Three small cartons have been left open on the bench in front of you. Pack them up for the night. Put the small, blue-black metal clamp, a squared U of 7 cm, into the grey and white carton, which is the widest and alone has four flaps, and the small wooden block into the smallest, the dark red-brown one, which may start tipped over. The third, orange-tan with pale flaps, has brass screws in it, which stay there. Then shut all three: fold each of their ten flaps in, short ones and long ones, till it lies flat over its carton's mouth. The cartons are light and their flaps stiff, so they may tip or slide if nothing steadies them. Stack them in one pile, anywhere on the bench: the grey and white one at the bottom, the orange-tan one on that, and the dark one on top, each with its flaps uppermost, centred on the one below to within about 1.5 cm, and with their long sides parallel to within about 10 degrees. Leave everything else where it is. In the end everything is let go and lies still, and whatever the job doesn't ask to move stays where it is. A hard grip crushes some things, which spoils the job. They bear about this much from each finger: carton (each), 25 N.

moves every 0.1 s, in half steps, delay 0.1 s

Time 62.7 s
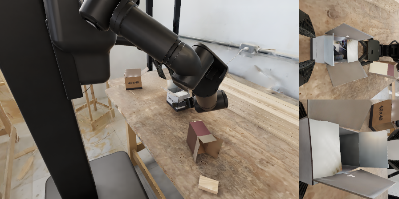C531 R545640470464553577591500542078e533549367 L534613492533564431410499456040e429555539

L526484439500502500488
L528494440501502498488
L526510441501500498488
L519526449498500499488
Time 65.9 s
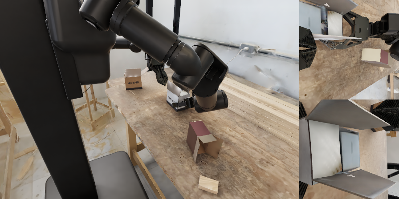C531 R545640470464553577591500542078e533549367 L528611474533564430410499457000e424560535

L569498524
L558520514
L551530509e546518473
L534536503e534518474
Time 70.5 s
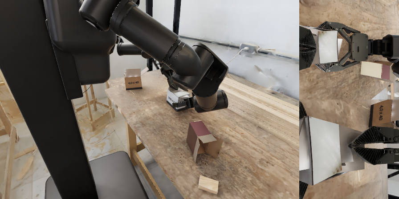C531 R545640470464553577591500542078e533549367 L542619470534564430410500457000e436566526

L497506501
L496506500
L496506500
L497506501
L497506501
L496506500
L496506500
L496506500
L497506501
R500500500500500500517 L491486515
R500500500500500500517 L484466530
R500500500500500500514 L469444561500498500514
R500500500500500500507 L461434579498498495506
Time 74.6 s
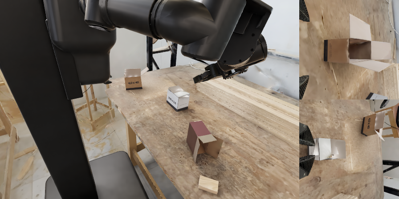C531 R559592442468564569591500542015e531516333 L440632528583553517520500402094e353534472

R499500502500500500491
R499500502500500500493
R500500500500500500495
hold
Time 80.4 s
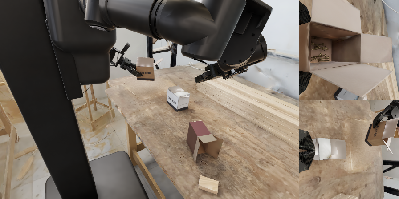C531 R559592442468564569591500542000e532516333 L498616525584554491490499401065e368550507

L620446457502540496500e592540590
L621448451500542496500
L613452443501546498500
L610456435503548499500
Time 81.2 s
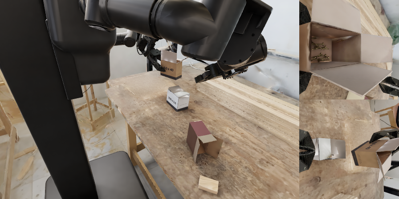C531 R559592442468564569591500542000e532516333 L537601496559553439429499430065e412560533

L544502388501552498500
L531510397501546498500e600520472
L517524426500532500500e567520470
L512532451498518499500
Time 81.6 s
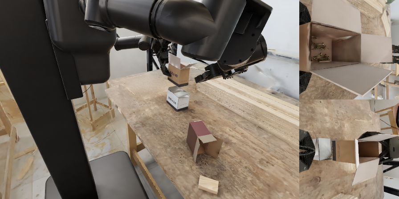C531 R559592442468564569591500542000e532516333 L543603475537553424410500456065e431563531

L505544480500508500500
L500550491
L498540499
L499530497
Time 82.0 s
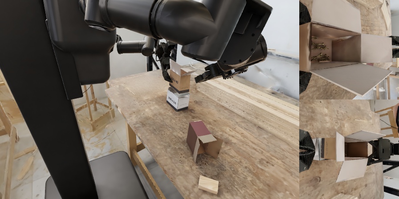C531 R559592442468564569591500542000e532516333 L543611473535553423409500459065e435565527

L501516498
L499508497
hold
hold
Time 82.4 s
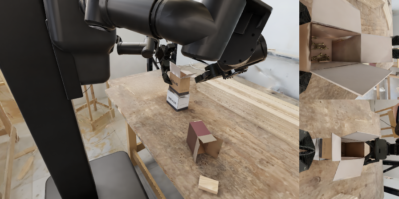C531 R559592442468564569591500542000e532517333 L543613473535553422409500459065e436566527

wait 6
R490506522
R480512542500504500500
R471500548
R470492539501502503500
R479468539
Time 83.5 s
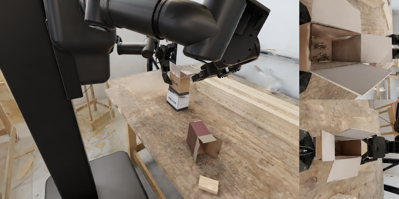C531 R556592449470564570592500539000e533517335 L543613473535553422409500459065e436566527

R479450539
R479450554
R475464563
R468488567
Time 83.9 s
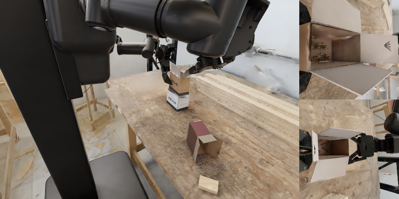C531 R553585458470564571592501538000e535516338 L543613473535553422409500459065e436566527

R467504564
R471524553
R473536543
R481540526
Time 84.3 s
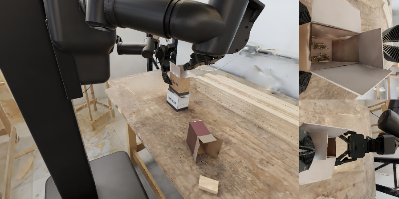C531 R549588468471564571592500539000e539518345 L543613473535553422409500459065e436566527

R485536517
R491530509
R492526507
R494516504
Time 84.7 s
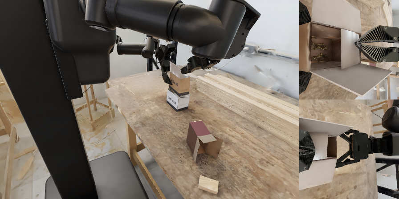C531 R548593470470564571592500539000e540520348 L543613473535553422409500459065e436566527

R494508504
R502492490
R508478477
R528476449
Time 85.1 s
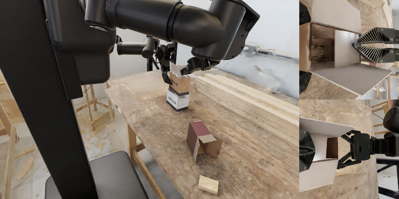C531 R548592468469564570592501539000e539520346 L543613473535553422409500459065e436566527

R541482433
R549494433
R546500444e482502472
R550512475e497514501
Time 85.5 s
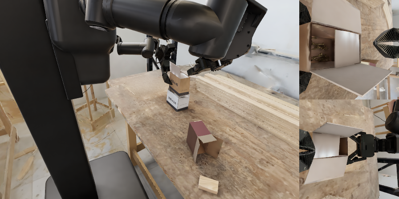C531 R556589456469564570592500540000e537519341 L543613473535553422409500459065e436566527

R555526500
R553540518
R553548527
R530560525
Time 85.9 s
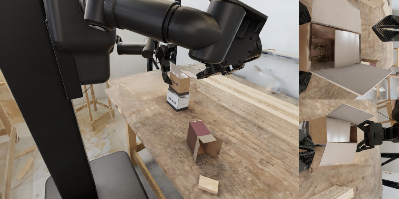C531 R568596457470564571592500539000e538522346 L543613473535553422409500459065e436566527

R508570521
R486556529
R476538537
R471508544
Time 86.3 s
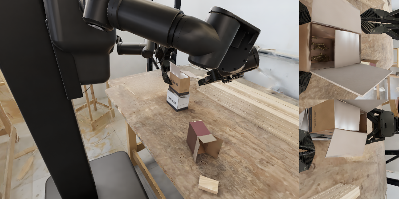C531 R569605463471564571592500539000e540527353 L543613473535553422409500459065e436566527

R473496538
R478464527
R485442513
R497426505
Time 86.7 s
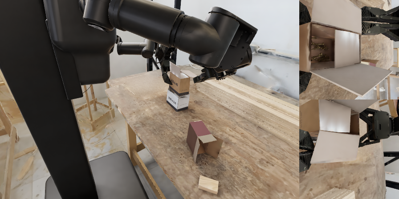C531 R564601467469564570592501539000e541526354 L543613473535553422409500459065e436566527

R501424503
R484430497
R468434489
R451458481
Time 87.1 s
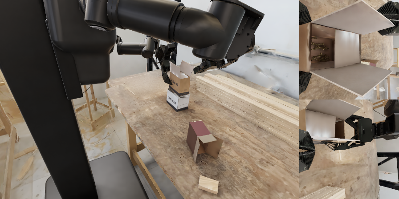C531 R561588466470564570592501539000e540520349 L543613473535553422409500459065e436566527

R442476477
R440504478e479506461
R445522481e481512471
R457534488
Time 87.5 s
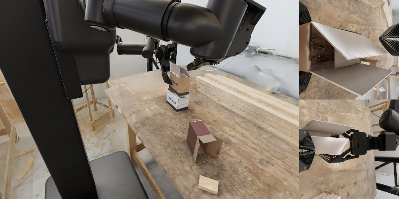C531 R551586463470564571592499539000e537519342 L543613473535553422409500459065e436566527

R467536491
R478532494
R485528495
R490516498
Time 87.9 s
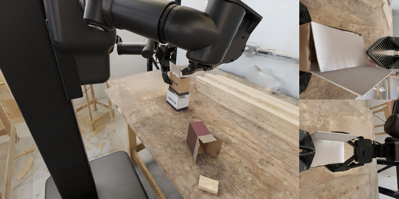C531 R547592462470564571592500539000e535521340 L543613473535553422409500459065e436566527

R495508497
R500492487
R503480475
R496484463
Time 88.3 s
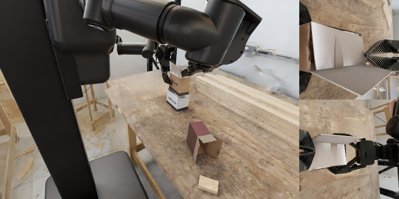C531 R546591459470564570592501539000e534520338 L543613473535553422409500459065e436566527

R487492456
R461514457
R439528460
R434518476
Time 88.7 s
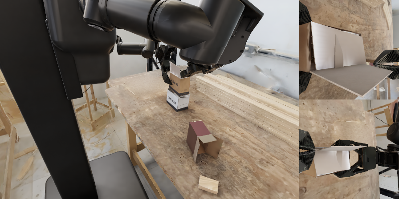C531 R541592451470564571592499539000e530518331 L543613473535553422409500459065e436566527

R444504487
R459494516
R467496537
R482484542
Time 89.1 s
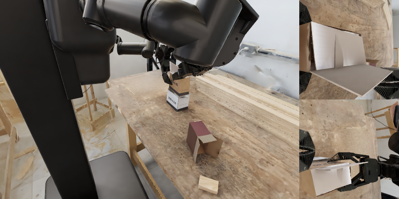C531 R533592453471565571592501538000e528517330 L543613473535553422409500459065e436566527

R496470536
R524460529
R538454527
R553468534
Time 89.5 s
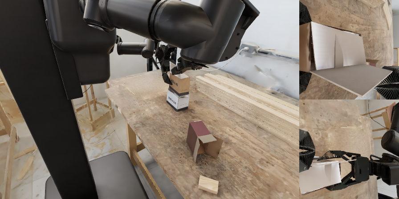C531 R536586458470564570592501539000e532518335 L543613473535553422409500459065e436566527

R555482539
R543502545
R534512549e523528549
R519524549e520532547
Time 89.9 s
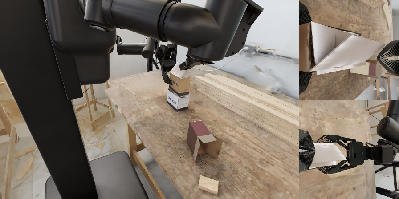C531 R546585466471564571592500539000e537519342 L543613473535553422409500459065e436566527

R510532545
R503534532
R500530522
R500528513
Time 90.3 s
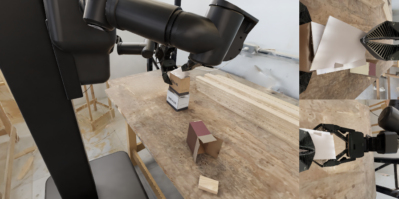C531 R548590472470564571592500539000e539524348 L543613473535553422409500459065e436566527

R501526507
R496518503
R495508502
R495504502
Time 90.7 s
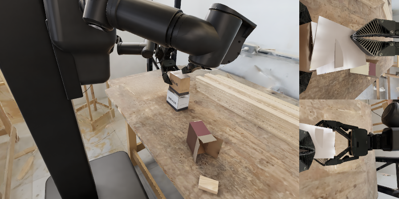C531 R549593473470564571592500539000e539525350 L543613473535553422409500459065e436566527

R495504502
R495504502
R495504502
R496504500
R496502498
R498502499
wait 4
R504482486 L500500500500500500517
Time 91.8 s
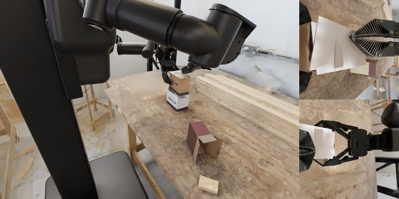C531 R549593473470564571592500539000e539525349 L543613473535553422409500459065e436566527

R509464471 L500500500500500500517
R527448448499502497506 L502494501498500499514
R539438432500502496506 L505490503499500497507
R535460412498506495518 L499486522
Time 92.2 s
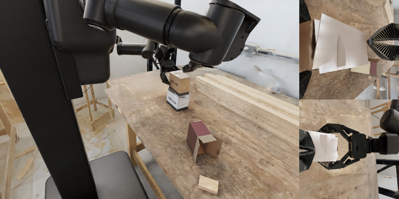C531 R550587464469565569592502540001e536521342 L543614473534553422409499459081e435566527

R528484403494508493517 L488482539
R518508387489508495536 L478476560
R513520378487510494528 L473472567
R512526371487510494540 L476456564499500502500
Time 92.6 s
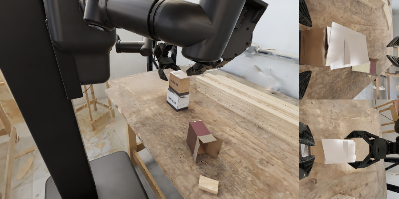C531 R554588442475571566594501535033e528515329 L539610483534553422409499459081e432563531

R510526367485510495530 L482442551
R510528366485512495539 L485420550499500502510
R510526367486512493528 L481406555498500504510
R509528363485510495529 L483404554499500502511
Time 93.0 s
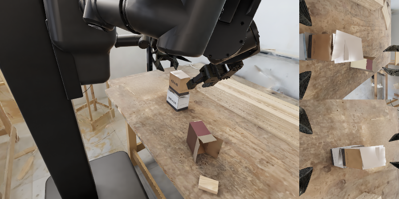C531 R555594416481578559596501529075e516509318 L534596493532552421409495460087e428557537

R509528365485510495518 L485410550501502503507e496472522
R511528370486512493512 L489432537e500482513
R509524378486510496505 L498446528
R507516406490508498500 L496474514
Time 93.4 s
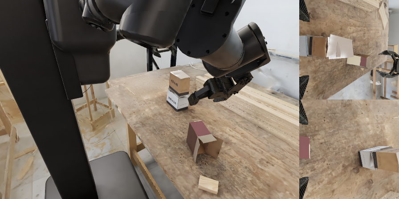C531 R555600391487585552597501524094e505504311 L531582501530553421408493461094e427552541

R507512433493508497500 L500488504
R507504466e490482498
R508498488e500486500
R504496497
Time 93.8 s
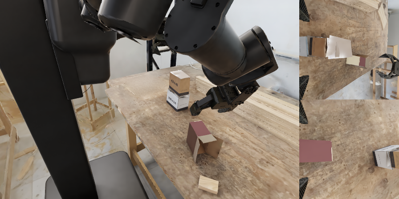C531 R556602383489586549598501521094e501501309 L531581502531553421408494460094e427552542

R503496499
R508492502
R508492502
R506494501
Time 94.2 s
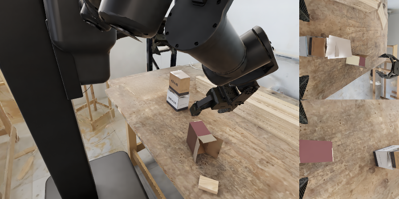C531 R556602383489586549598501521094e502500309 L531581502530553421408494461094e427552542

R504496500
R504498500
hold
hold
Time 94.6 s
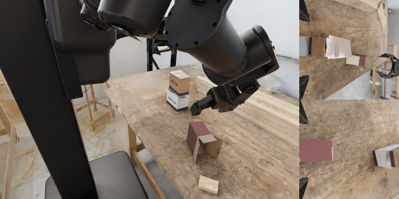C531 R556602382490586549598500520094e502501310 L531581502530553421408494461094e427552542

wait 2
R498520508
R495542515
R487570523
R484584525
R483582523
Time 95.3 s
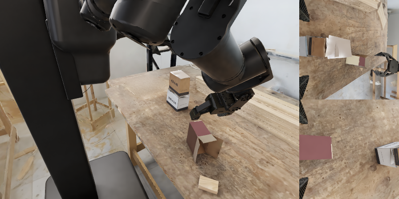C531 R557613386491586550598498520094e506505312 L531581502530553421408494461094e427552542

R483576518
R487566514
R487560509
R490554506
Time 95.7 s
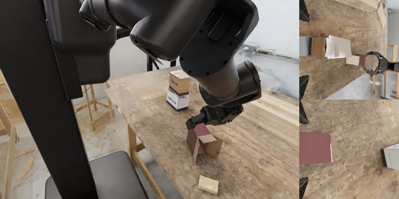C531 R556625389491586550598499520094e512511315 L531581502530553421408494461094e427552542

R488550506
R489530504
R490514502
R494504499
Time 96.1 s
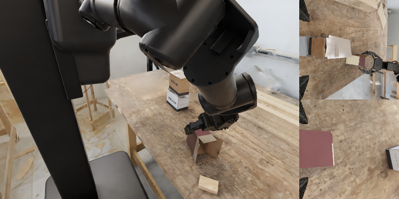C531 R555631390490586550598500520094e514514317 L531581502530553421408494461094e427552542

R494504499
R494504499
R494504499
R496502500
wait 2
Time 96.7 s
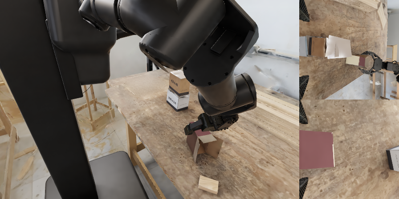C531 R555631390490586549598500520094e515514317 L531581502530553421408494461094e427552542

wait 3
R500502500500500500494
R500502500500500500494
R501500498500500500488
R501500498500500500488
R501500498500500500488
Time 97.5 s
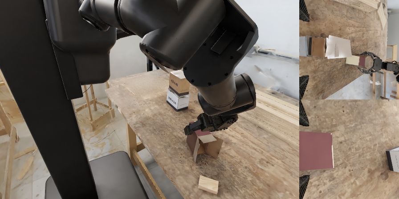C531 R554631390489586549598500521084e515514317 L531581502530553421408494461094e427552542

R501500498500500500488
R501500498500500500488
R500500500500500500488
R500500500500500500488
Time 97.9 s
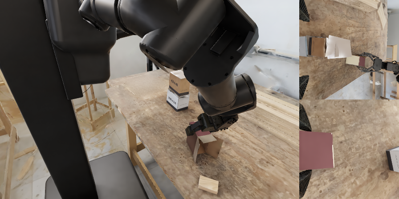C531 R554631390490586549598500521069e515514317 L531581502530553421408494461094e427552542

R500500500500500500488
R500500500500500500488
R500500500500500500488
R500500500500500500494
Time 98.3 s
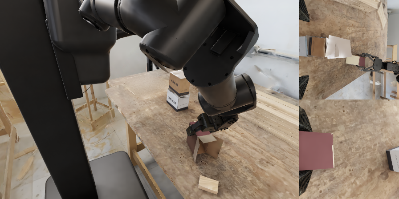C531 R554631390489586549598500521063e514514317 L531581502530553421408494461094e427552542

R500500500500500500494
R500478500500500500494
R500456500500500500504
R507444503
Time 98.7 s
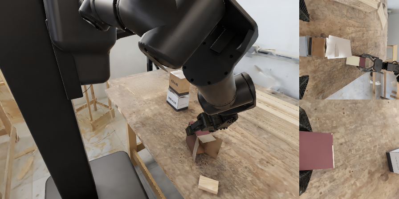C531 R553628390488587549598501521063e513513316 L531581502530553421408494461094e427552542

R510446502
R507466503
R505484503
R503494504
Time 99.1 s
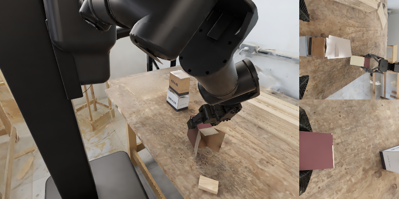C531 R554622390489586549598501521063e511510314 L531581502530553421408494461094e427552542

R504496502
R504496502
R504496502
R504496502
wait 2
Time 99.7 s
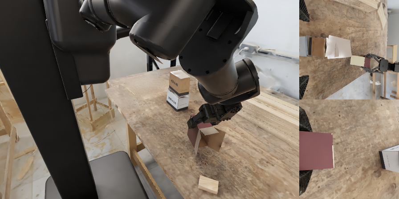C531 R554621390489586549598500521063e511509314 L531581502530553421408494461094e427552542

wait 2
R499490511501494489500
R500480520501488478500
R495462533501480465500
R496452542502476454500
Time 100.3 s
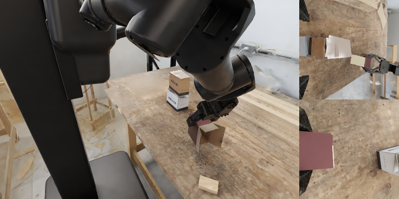C531 R555618393499587549595486529063e508507313 L531581502530553421408494461094e427552542

R493444552502472448500
R491444551502472448500
R489444552504470449500
R486450549503468451500
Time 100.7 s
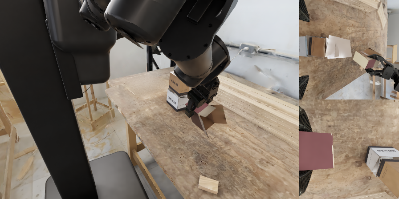C531 R555606405522582553574451546063e503502310 L531581502530553421408494461094e427552542

R484456548503468451500
R483460550505468452500
R483464550506466454500
R483468550508466455500
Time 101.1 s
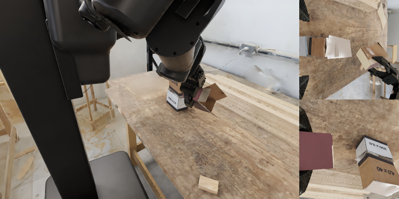C531 R554595415537568563537427557063e502501309 L531581502530553421408494461094e427552542

R485472550508464455500
R482476551507462457500
R485478550507462457500
R488478549509460458500
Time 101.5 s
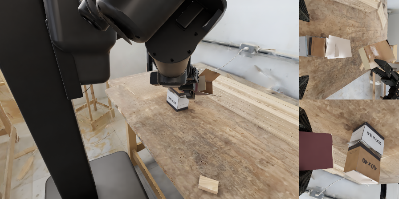C531 R552588426538551577494418557063e504503310 L531581502530553421408494461094e427552542

R487480551508458460500
R491480551506458459500
R492476554506458459500
R494474555506456459500
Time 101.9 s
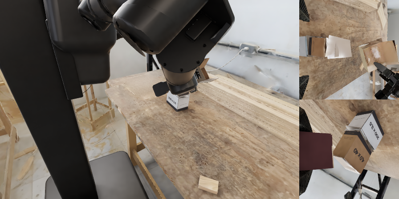C531 R549583436526537589453424545063e508508313 L531581502530553421408494461094e427552542

R496476556504454458500
R498476556503454457500
R498478556502454459500
R497478558501454461500
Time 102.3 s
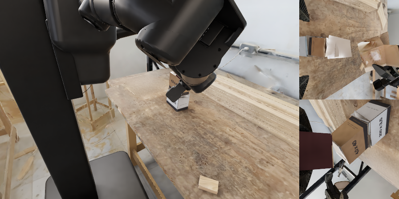C531 R547579446504531595421442522063e515513317 L531581502530553421408494461094e427552542

R499482559499454460500
R498484561497454459500
R497488563495454460500
R496488565494452462500e551536561
